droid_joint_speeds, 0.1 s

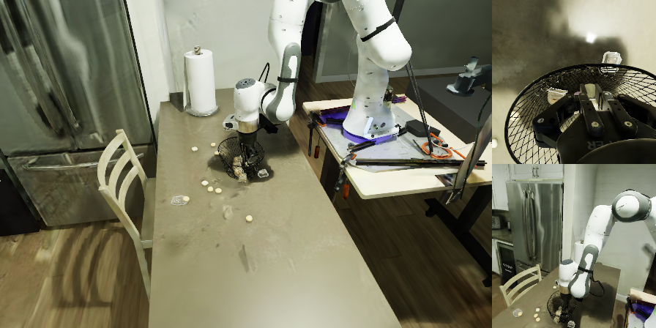R joints -2 36 5 -133 -11 167 -3, 483 43 43, -3 1 -100, -28 96 2, 20. Camera 658 1011 823, -13 -77 -62, -99 17 0

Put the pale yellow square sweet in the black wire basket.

[0.03, 0.00, -0.02, 0.01, 0.00, -0.02, 0.01, 1.00]
